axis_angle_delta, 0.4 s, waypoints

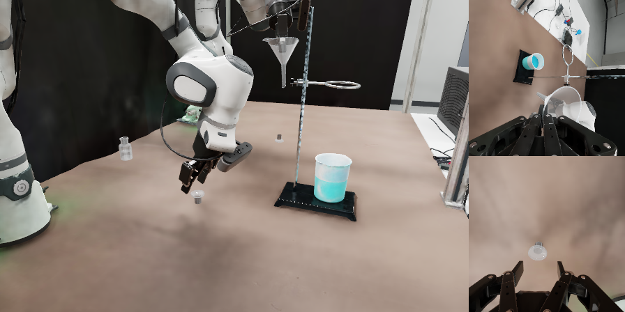R 328 -256 58, -41 6 -91, -16 -99 0, 64. L 479 51 394, 26 -69 -67, 17 -65 74, 3. Camera 712 -914 430, -35 87 -36, 93 37 0

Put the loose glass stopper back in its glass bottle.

right position: 0.5 0.5 -0.5; rotation: -0.69 0.41 -0.60 0.6; gripper: 6.4
left position: 11.5 -1.9 5.0; rotation: -0.15 0.08 0.99 17.7; gripper: 0.0
